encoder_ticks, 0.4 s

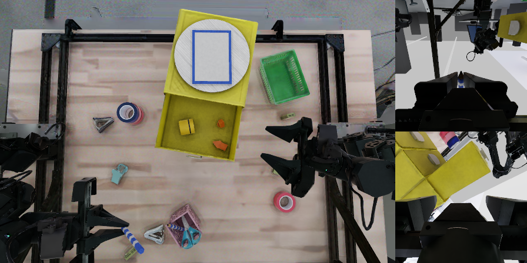R joints 18 44 16 18 37 41, 14 -164 217, 33 94 -13, -74 34 58, 79. L joints -47 68 25 42 -46 -1, -156 147 253, -1 -100 0, 100 -1 -1, 9. Camera 1 3 699, 8 -2 -100, 0 -100 2
2248,2547,2231,2248,2465,2519,79,1515,2823,2337,2521,1523,2033,9

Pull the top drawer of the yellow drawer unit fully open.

2365,2781,2335,2333,2627,2682,79,1515,2823,2337,2521,1523,2033,0
